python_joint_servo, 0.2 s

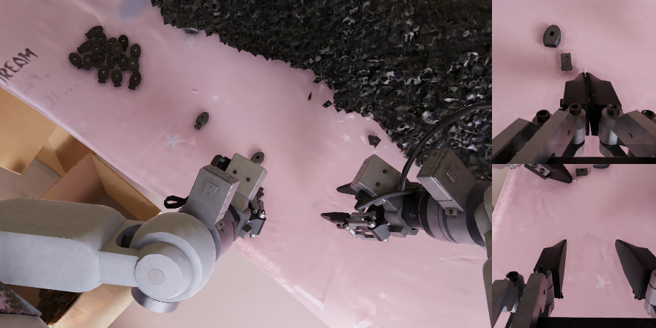R joints 7 45 -68 68 41 7 -57, 501 -113 39, -5 71 -71, 100 8 0, 46. L joints 43 -77 33 -101 -65 22 -80, 465 -9 11, 70 6 -71, 8 -100 0, 4. Camera 88 -255 973, 37 27 -89, 58 -81 0
right.servo_j([0.121, 0.786, -1.182, 1.180, 0.722, 0.119, -0.994])
right.gripper.move(0.046)
left.servo_j([0.747, -1.343, 0.578, -1.754, -1.127, 0.377, -1.396])
left.gripper.move(0.004)

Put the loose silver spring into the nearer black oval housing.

left.servo_j([0.744, -1.343, 0.574, -1.760, -1.125, 0.377, -1.400])
left.gripper.move(0.002)
